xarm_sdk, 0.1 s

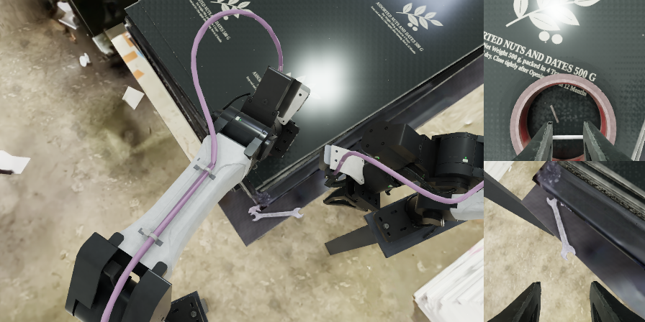R 104 -120 124, 16 61 -78, 79 -55 -27, 34. L 264 -67 163, 30 -42 -85, -85 -53 -3, 21. Camera 25 106 814, 29 -12 -95, -39 -92 0
right.set_servo_cartesian([104.3, -119.8, 124.4, -161.0, -34.4, 44.3])
right.set_gripper_position(322)
left.set_servo_cartesian([264.2, -67.4, 163.3, -177.8, -31.2, -59.1])
left.set_gripper_position(201)

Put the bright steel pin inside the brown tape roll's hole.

right.set_servo_cartesian([87.5, -96.7, 106.8, -159.2, -36.9, 49.1])
right.set_gripper_position(327)
left.set_servo_cartesian([267.0, -75.6, 160.4, -179.8, -32.3, -59.6])
left.set_gripper_position(161)
